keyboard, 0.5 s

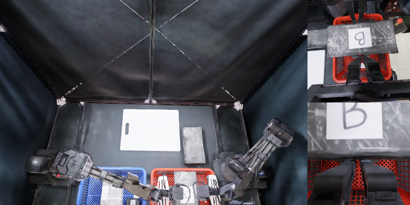R 252 1100 71, -47 88 -2, 0 3 100, 0. L 118 1096 65, 59 80 -2, 0 -2 -100, 0. Camera 1255, 2 89 46, 100 -3 0

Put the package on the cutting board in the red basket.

R> d2 f32 w2 L> f34 w2 j1
